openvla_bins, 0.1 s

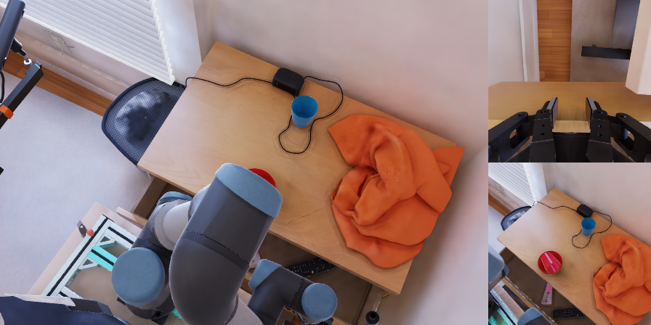R 161 408 1313, -1 38 92, -89 -42 17, 35. Camera 1323, 0 -38 -93

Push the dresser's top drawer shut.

130 124 129 128 128 128 105
